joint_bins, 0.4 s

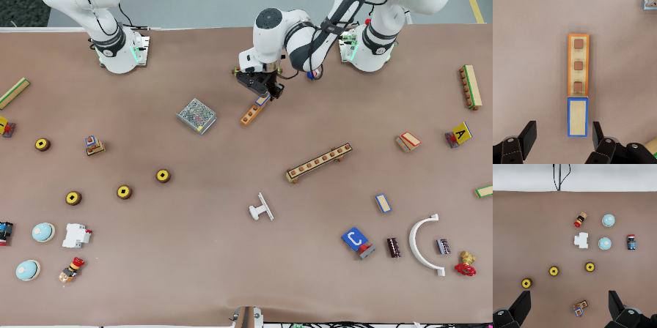R joints 0 2 0 -80 -2 95 -1, 609 -524 544, 22 -3 -98, 3 -100 4, 88. L joints -32 11 -31 -137 12 146 -35, 223 83 91, -1 1 -100, -61 -79 0, 66. Camera 861 37 1038, -35 -2 -94, -1 100 -2

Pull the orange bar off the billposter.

128 128 128 128 128 128 128 255 125 132 128 130 131 130 125 191
